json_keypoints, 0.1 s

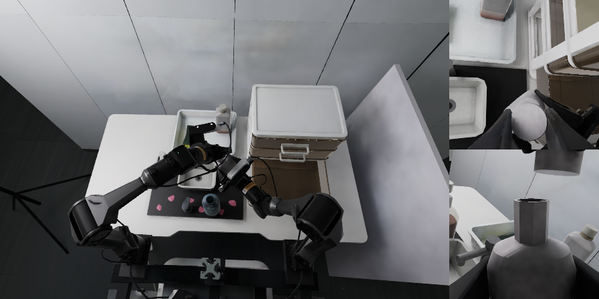R 293 -16 204, 76 64 -14, 63 -67 39, 60. L 292 12 293, 52 -32 -79, 0 -93 38, 26. Camera -86 -45 1047, 46 3 -89, 4 -100 -1
{"right": {"points": [201.7, -93.1, 220.2, 267.2, 10.3, 188.2, 318.0, -43.2, 219.8]}, "left": {"points": [229.6, 50.1, 388.5, 292.1, -9.8, 302.1, 292.0, 33.3, 284.7]}}

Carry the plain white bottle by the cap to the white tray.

{"right": {"points": [205.8, -92.3, 224.9, 287.3, -5.0, 202.0, 312.1, -34.0, 215.0]}, "left": {"points": [229.6, 50.1, 388.5, 292.1, 2.5, 297.2, 292.0, 21.0, 289.7]}}
